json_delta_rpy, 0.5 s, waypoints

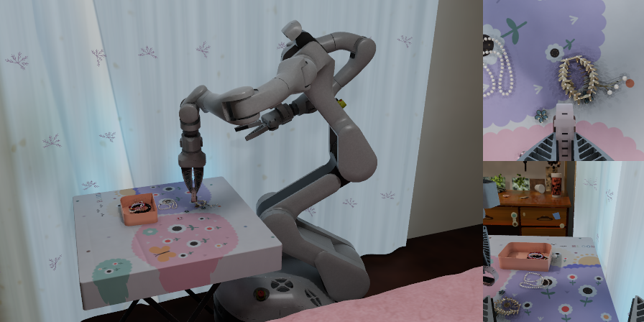R 210 -143 244, 89 29 -34, 32 -95 2, 119. L 406 136 106, 0 -17 -98, -100 -1 0, 12. Base. Camera 278 1844 844, -3 -94 -34, -100 3 0

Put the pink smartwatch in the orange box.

{"right": {"position": {"x": 0.0, "y": -1.0, "z": -0.3}, "rotation": {"roll": 0.0, "pitch": -0.1, "yaw": -0.2}}, "left": {"position": {"x": 31.1, "y": 7.8, "z": 22.1}, "rotation": {"roll": 0.0, "pitch": -0.2, "yaw": -0.1}, "grip": 0.04}, "base": {"forward": -0.1, "left": 0.1, "turn_left": 0.0}}
